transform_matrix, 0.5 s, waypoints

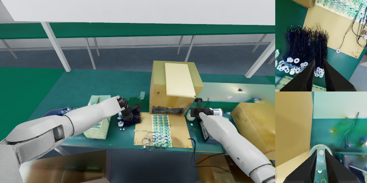R 699 -363 77, 64 -4 -77, -6 -100 1, 22. L 642 119 72, 9 -25 -96, -94 -33 -1, 24. Base. Camera 157 59 871, 69 0 -73, 1 -100 0
right matrix: 0.766 -0.056 0.640 0.699 -0.040 -0.998 -0.040 -0.363 0.641 0.005 -0.767 0.077; gripper: 0.022
left matrix: 0.319 -0.943 0.094 0.642 -0.910 -0.332 -0.248 0.119 0.265 -0.006 -0.964 0.072; gripper: 0.024
base: 0.000 0.000 0.000

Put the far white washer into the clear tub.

right matrix: 0.782 -0.188 0.594 0.625 -0.172 -0.981 -0.085 -0.359 0.599 -0.036 -0.800 0.094; gripper: 0.032
left matrix: 0.319 -0.943 0.093 0.643 -0.910 -0.332 -0.248 0.119 0.265 -0.006 -0.964 0.073
